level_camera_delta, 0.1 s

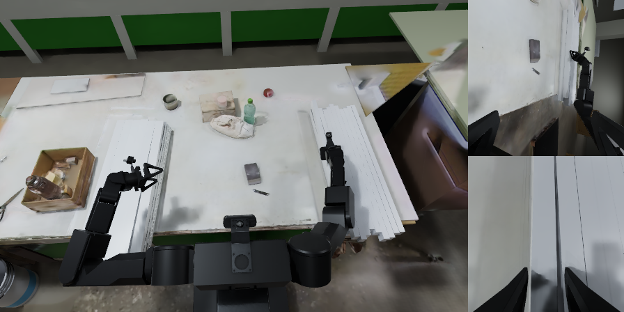R 484 1173 791, 15 76 63, 98 -20 1, 35. L -338 962 533, 79 45 42, 47 -88 6, 89. Camera 1273, -1 84 55, 100 2 0

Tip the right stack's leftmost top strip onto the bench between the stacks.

R494506500499499501499 L500500500500500500501
